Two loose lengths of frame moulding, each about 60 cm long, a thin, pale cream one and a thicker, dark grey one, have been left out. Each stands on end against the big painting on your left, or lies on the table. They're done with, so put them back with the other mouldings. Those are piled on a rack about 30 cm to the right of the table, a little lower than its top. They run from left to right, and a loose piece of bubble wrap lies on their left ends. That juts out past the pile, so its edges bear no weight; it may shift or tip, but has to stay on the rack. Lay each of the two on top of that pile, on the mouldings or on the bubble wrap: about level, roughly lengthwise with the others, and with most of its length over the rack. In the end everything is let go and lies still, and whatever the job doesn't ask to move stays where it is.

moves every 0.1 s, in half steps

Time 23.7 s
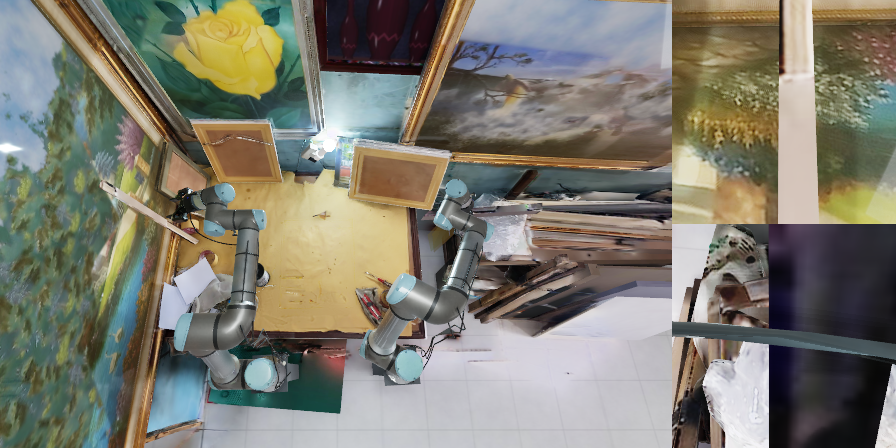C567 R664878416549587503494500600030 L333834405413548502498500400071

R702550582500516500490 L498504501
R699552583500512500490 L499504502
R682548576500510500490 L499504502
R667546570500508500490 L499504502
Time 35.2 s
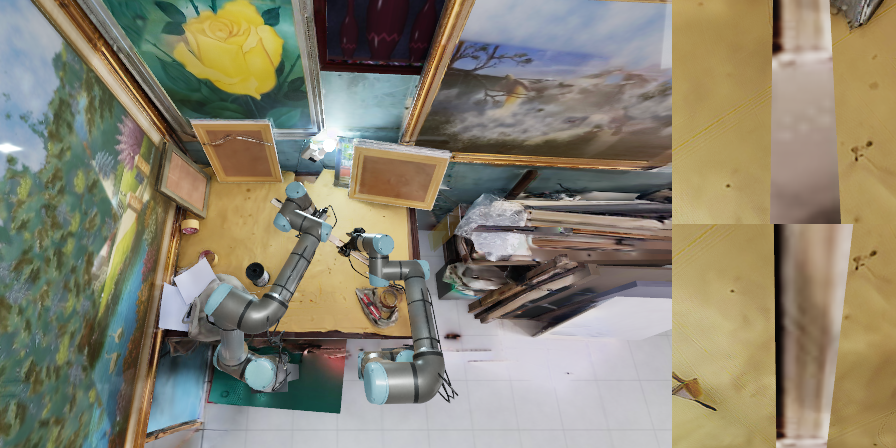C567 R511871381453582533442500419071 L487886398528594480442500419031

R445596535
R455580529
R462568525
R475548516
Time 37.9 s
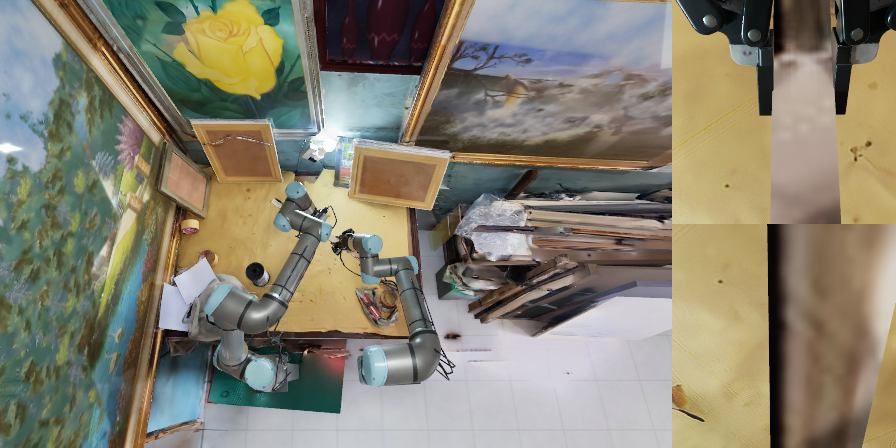C567 R502885387453582533442500418031 L487886398528594480442500419031

L500500500500500500540
L500500500500500500540
L500500500500500500540
L500500500500500500540
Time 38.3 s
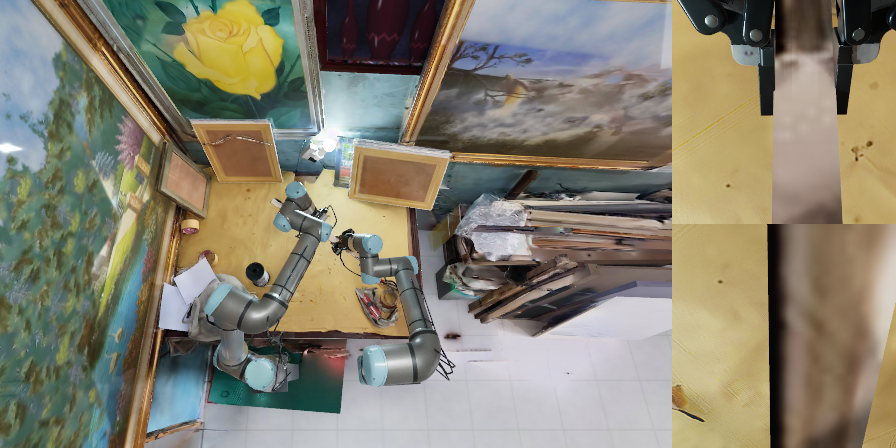C567 R502885387453582533442500418031 L487886398528594480442500418045

L500500500499500502532
L500500500499500502517
hold
hold
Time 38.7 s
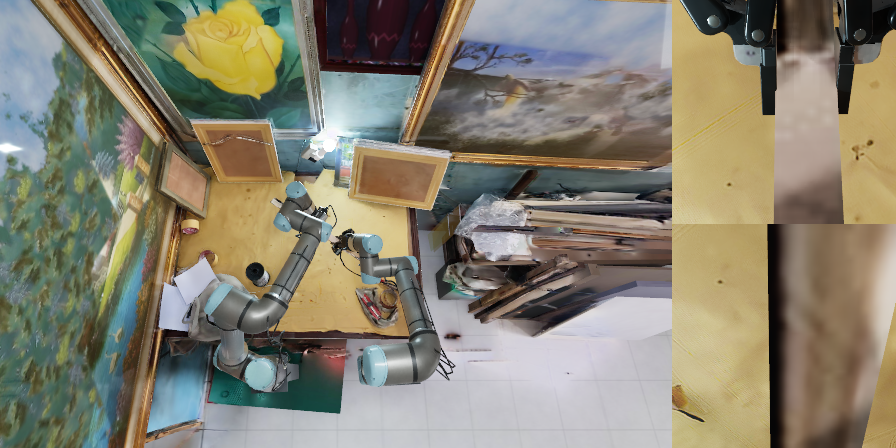C567 R502885387453582533442500418031 L487886398528594480442500418071

hold
hold
hold
hold
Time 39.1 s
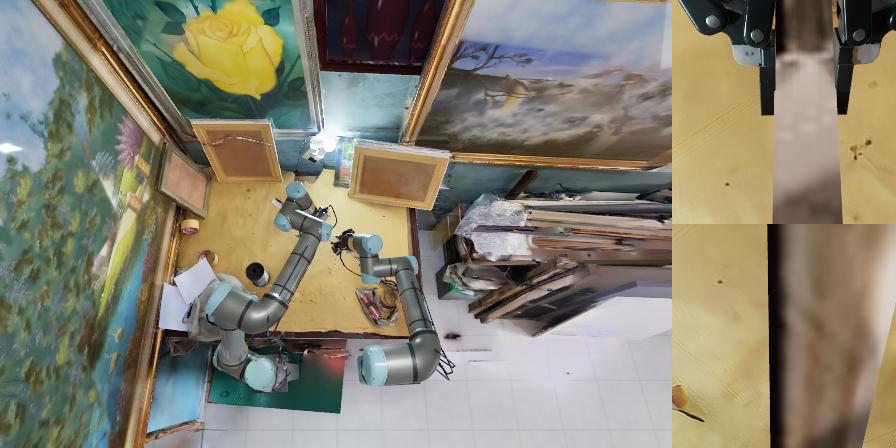C567 R502885387453582533442500418031 L487886398527594480442499418070

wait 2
L495484503
L490466506
R511496497500510500490 L476434512
R522492494500518500490 L464404517
R544484489500536500490 L441372517
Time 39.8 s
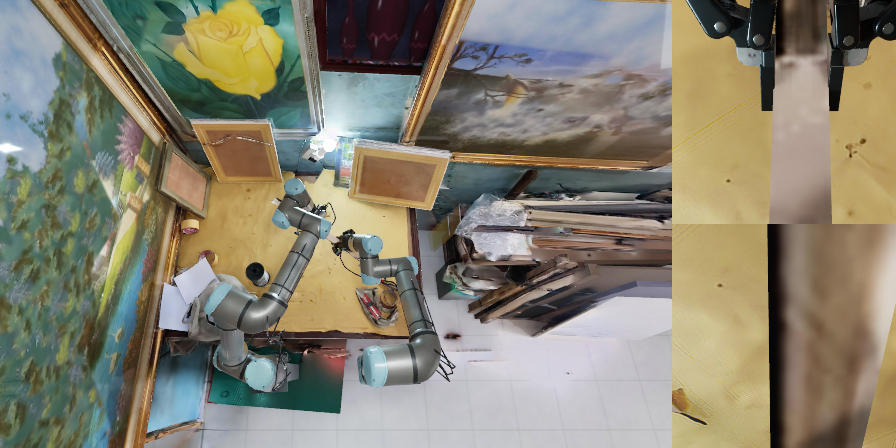C567 R503885386454582534440500420031 L485879399527594479442499418070

R564476486500552500490 L424348515
R586468482500572500490 L401338506
R603462478500586500490 L385332498
R616458476500598500490 L383346489
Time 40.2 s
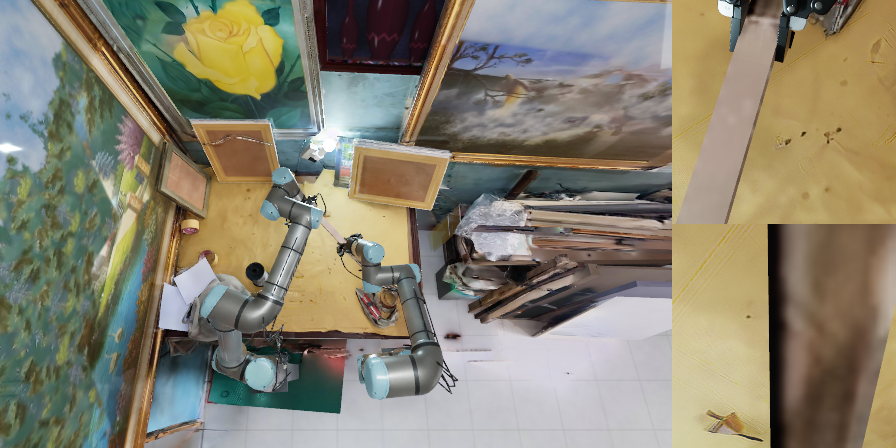C567 R511883385463582543424499435031 L477864401527594479442499418070

R625456474500604500490 L386358484
R634456478502606501490 L405386485
R642456480502608501490 L423410485
R651460487502606501490 L449438490
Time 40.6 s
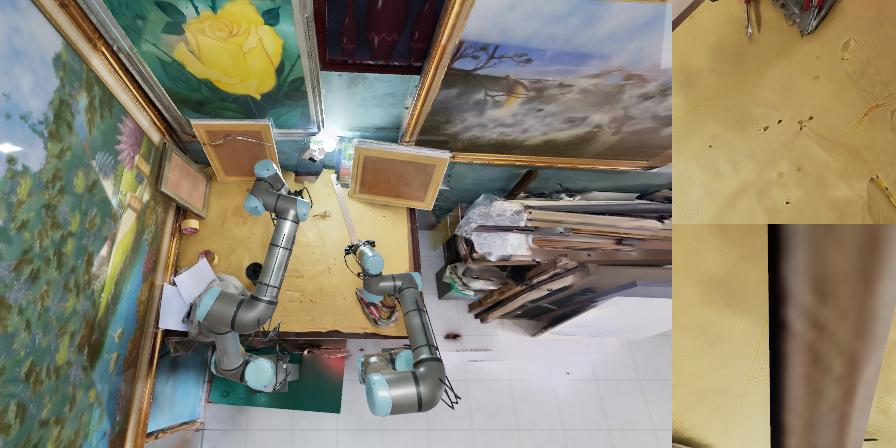C567 R528877382487582555402500478031 L463847399527594479442499418070

R659462493502606501490 L467460493
R668466500502604501490 L483476495
R676468506502602501490 L490488497
R684470517502598499490 L494492498
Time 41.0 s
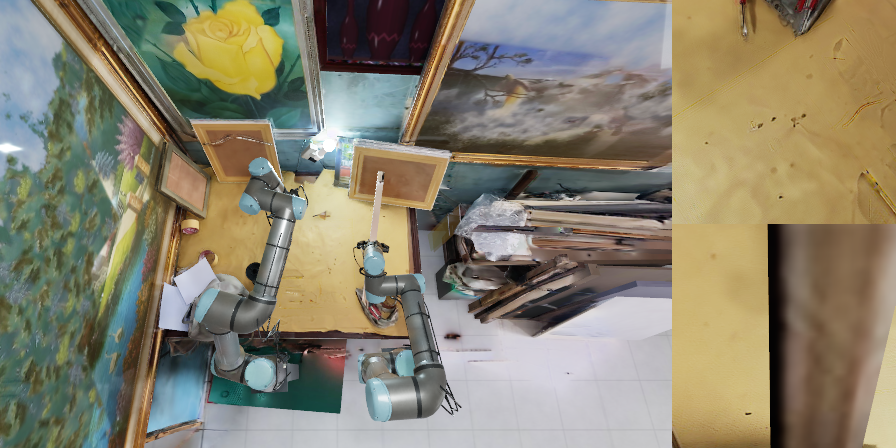C567 R548874382511582555402499521031 L460844399527594479442499418070

R691474523501596498490 L496494499
R696482532501592498490 L498496499
R701486540500588500490 L498496499
R703490547500584500490
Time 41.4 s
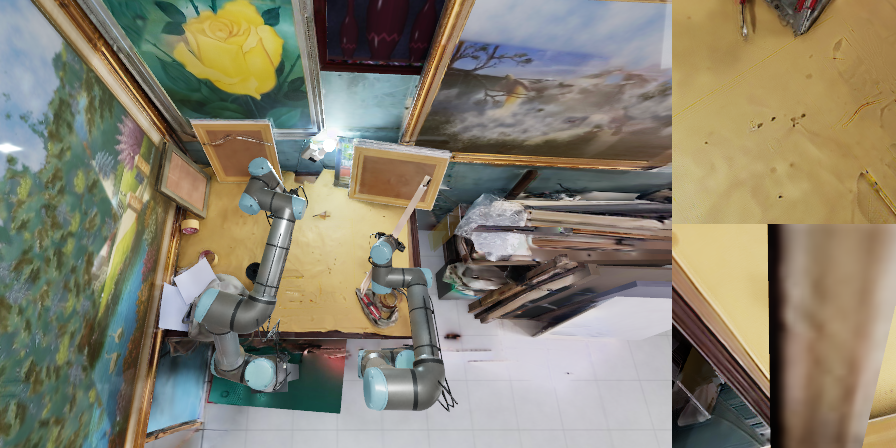C567 R571871385532582547418500557031 L460844399527594479442499418070

R706494552500582500490
R707496554500580500490
R707498556501580498490
R708500558501576498490
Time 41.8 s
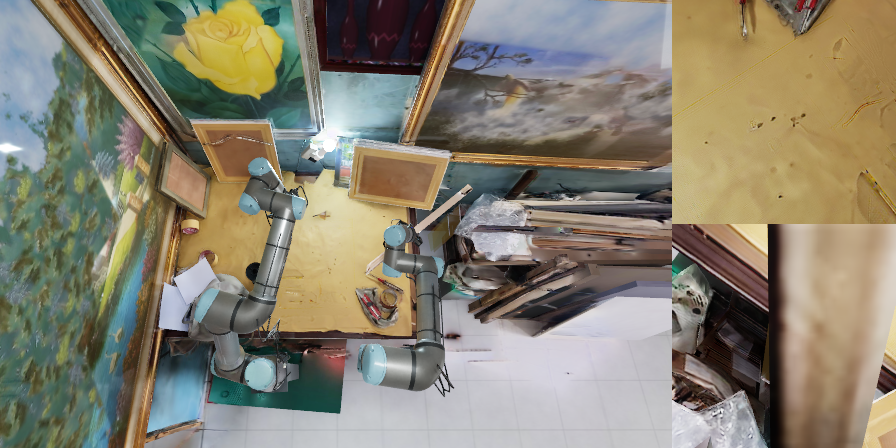C567 R592871391544582536438500578031 L460844399527594479442499418070

R709504561501572498490
R711508563501568498490
R712512566500562500490
R714518568500556500490
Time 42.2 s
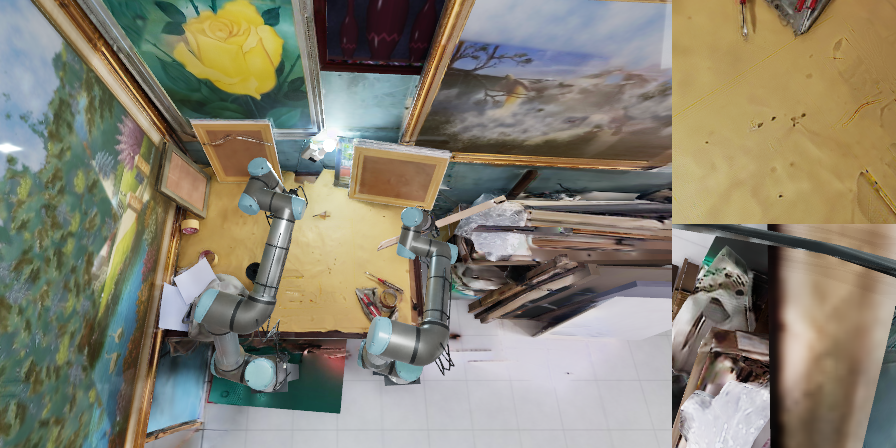C567 R620872399553582520466500594031 L460843398527594480442499418070

R713522570500552500490
R712526574500544500490
R712530576500540500490
R711534578500534500490
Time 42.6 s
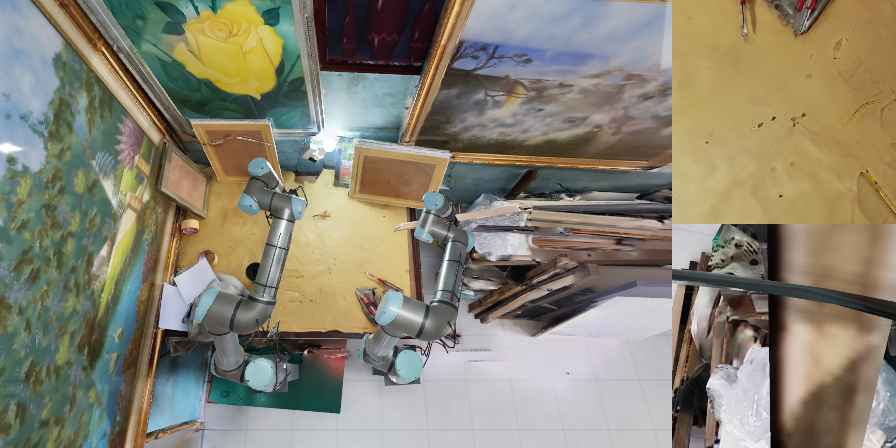C567 R645875408556582509485500599031 L460843398527594480442499418070

R710538580500530500490
R709542579501524498490
R708546581501520498490
R706550583501516498490
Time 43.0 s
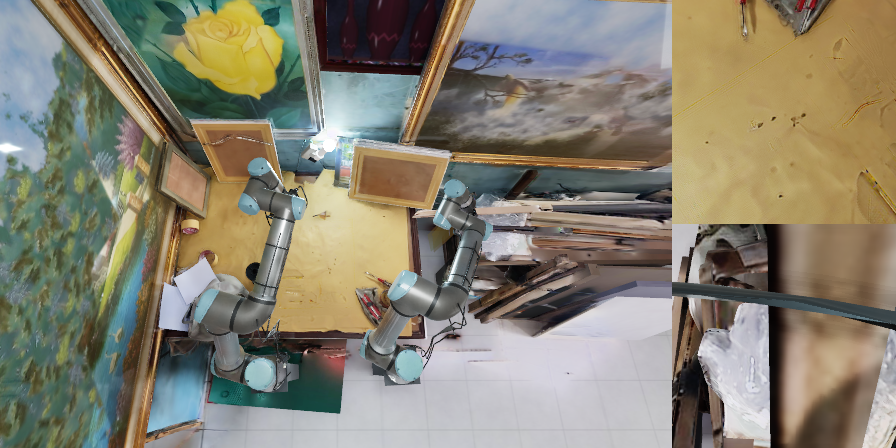C567 R669880418557582503496499600031 L460843398527594480442499418070

R704552582500512500490
R688548578500510500490
R671546571500508500490
R638538556
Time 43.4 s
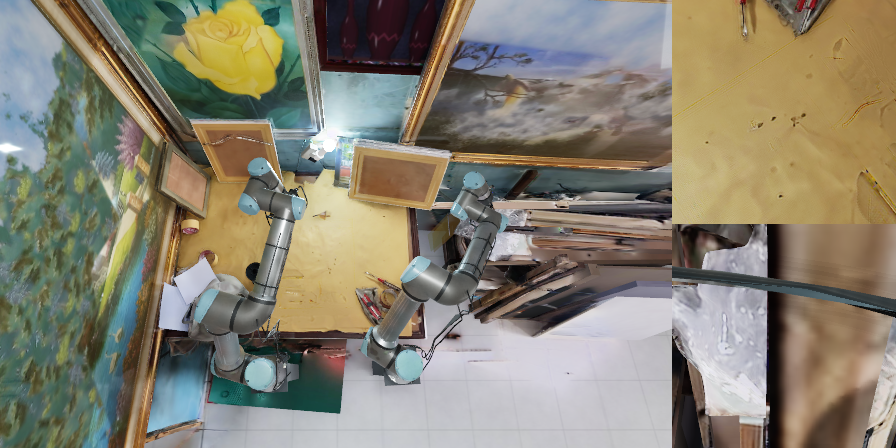C567 R690885427557582501500499600031 L460843398527594480442499418070

R610530544
R573520528
R545512516
R527506509
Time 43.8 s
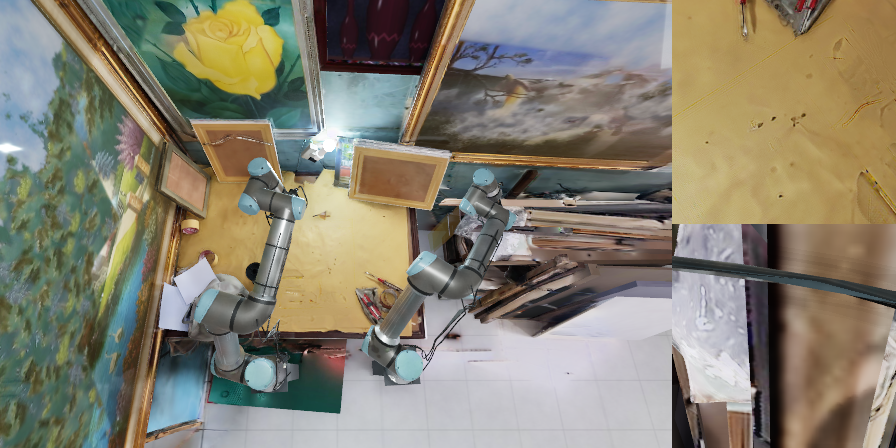C567 R702888432557582500501499600031 L460843398527594480442499418070

R514504504
R508502502
R504502501
hold
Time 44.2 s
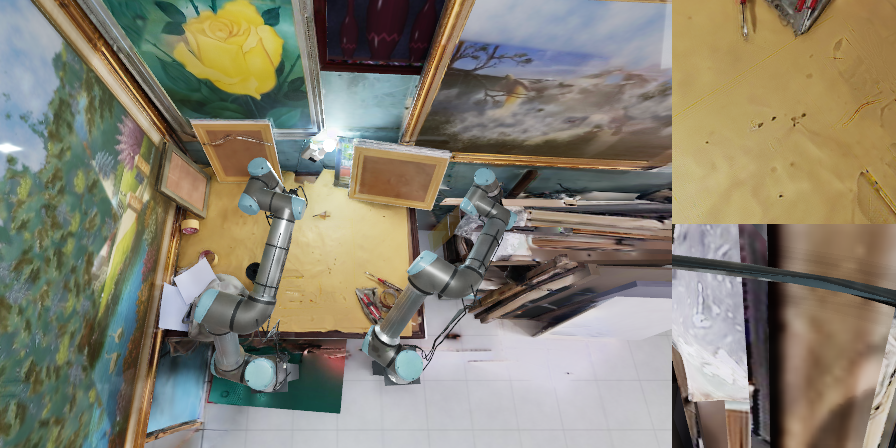C567 R703889433557582500501499600031 L460843399527594480442499418070

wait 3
R512514501
R520526503
R537554510499500502490
R552578514
R571608521499500504490
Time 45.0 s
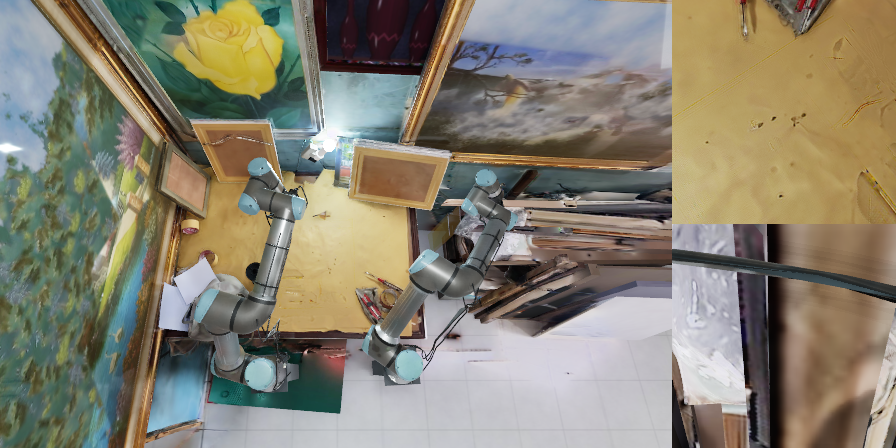C567 R706893433557582499502500600031 L460843399527594480442499418070

R586632525498500506490
R597650531498500506490
R603662532498500506490
R607668533500500506490
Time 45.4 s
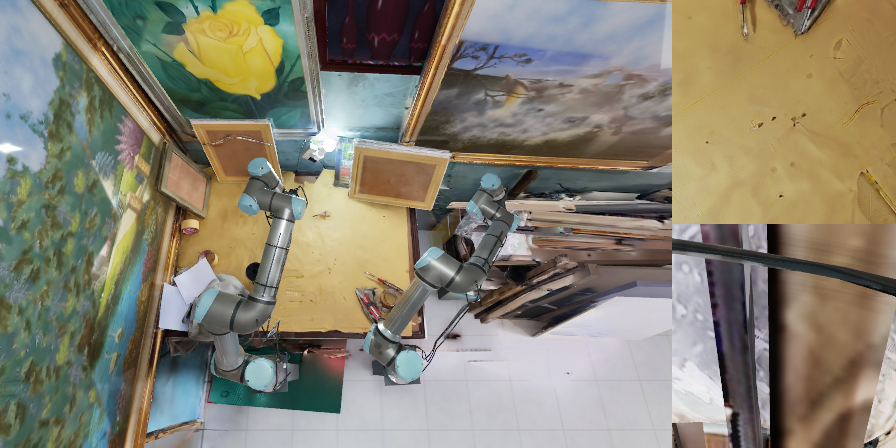C567 R718911437555584499502501600031 L460843399527594480442499418070

R610672532500500506490
R604670530
R596668528500500506490
R575656520
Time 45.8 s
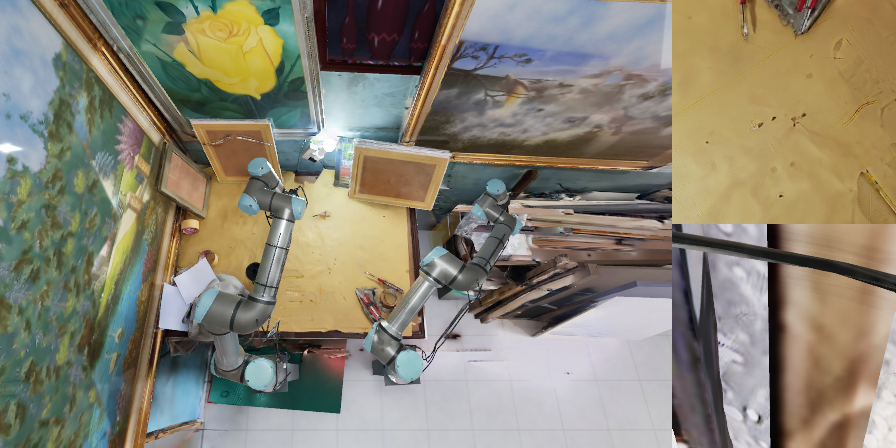C567 R731932441553585499502500600031 L460843399527594480442499418070

R558644516
R539624510
R525608507
R514588504
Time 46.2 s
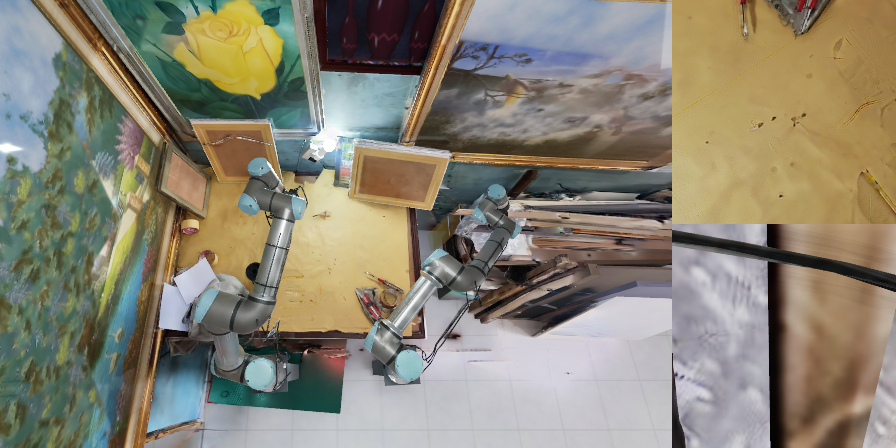C567 R736947443552586499502501600031 L460843399527594480442499418070

R508574502
R504550501
R502532501
R502516501
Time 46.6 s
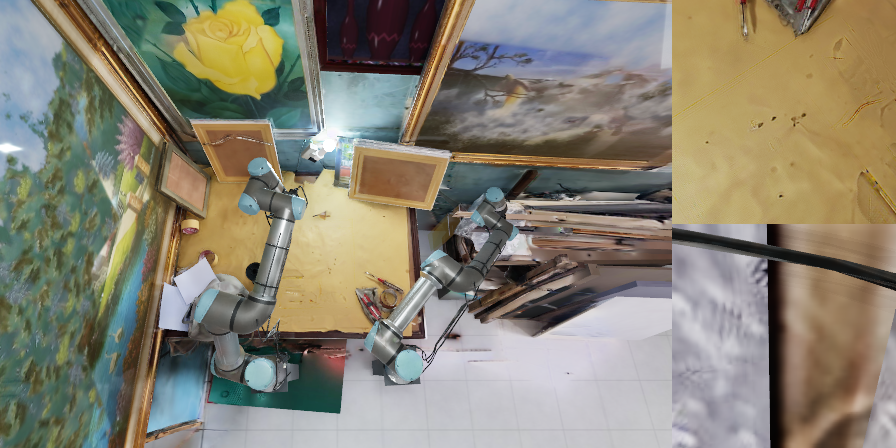C567 R737954443551586499502501600031 L460843399527594480442499418070

R502508501
hold
hold
hold
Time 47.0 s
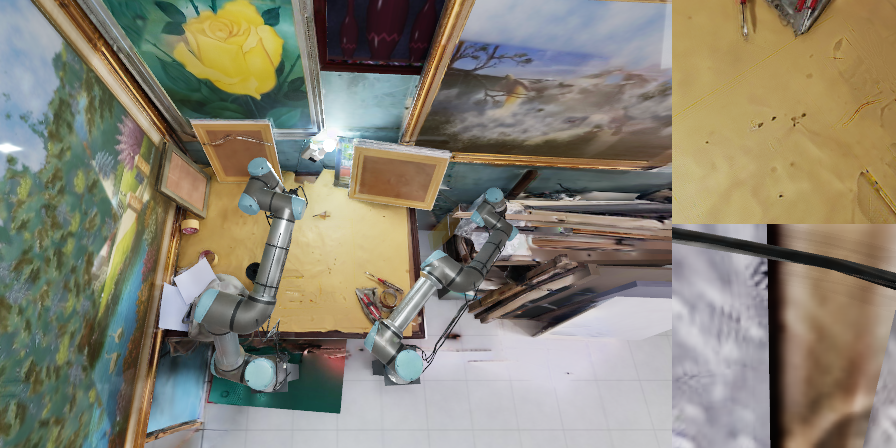C567 R737955443551586499502501600031 L460843399527594480442499418070

R500500500500500500522
R500500500500500500522
R499500502500500500522
R500500500500500500522
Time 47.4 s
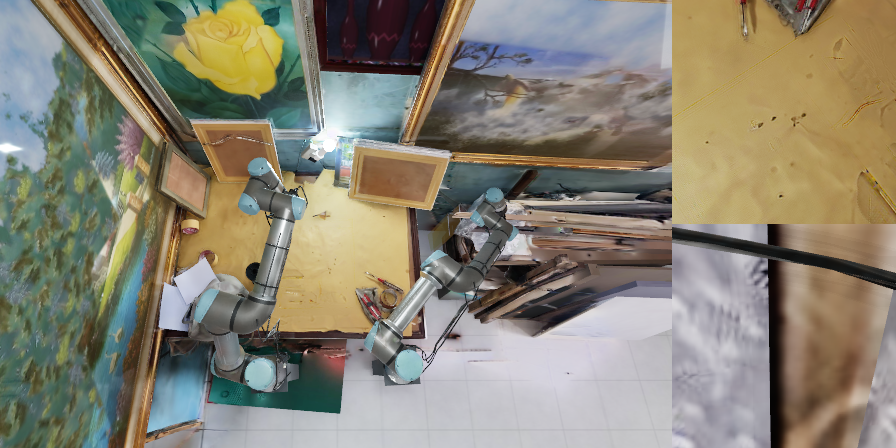C567 R737955443552586499502500600043 L460843399527594480442499418070

R500500500500500500518
hold
hold
hold
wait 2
